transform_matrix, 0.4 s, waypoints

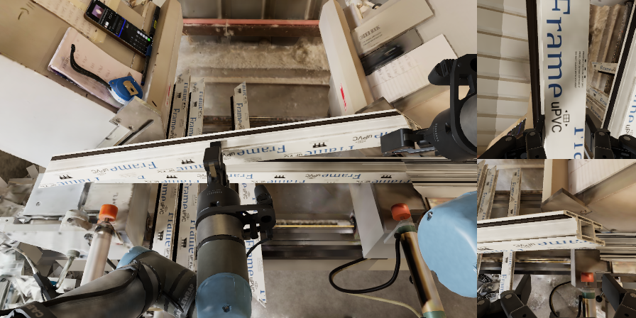R 377 -301 517, 47 2 -88, 3 -100 -1, 87. L 429 35 431, 98 4 -18, -17 -17 -97, 48. Camera 11 8 975, 60 -2 -80, -1 -100 2
right matrix: 0.884 0.026 0.467 0.377 0.017 -1.000 0.024 -0.301 0.467 -0.014 -0.884 0.517; gripper: 0.087
left matrix: 0.070 -0.174 0.982 0.429 -0.984 -0.173 0.040 0.035 0.163 -0.969 -0.183 0.431; gripper: 0.048

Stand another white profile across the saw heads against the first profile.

right gripper: 0.088
left matrix: 0.042 -0.136 0.990 0.417 -0.999 -0.030 0.038 0.035 0.025 -0.990 -0.137 0.367; gripper: 0.008
